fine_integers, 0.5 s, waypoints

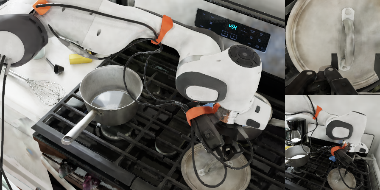R 467 -565 120, 1 1 -100, 47 88 1, 48. Camera -151 -819 1008, 52 45 -73, 65 -76 0
46736,-56457,11968,7592,30378,175,4761

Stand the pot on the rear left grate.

41270,-40326,19679,9362,29498,1864,4781
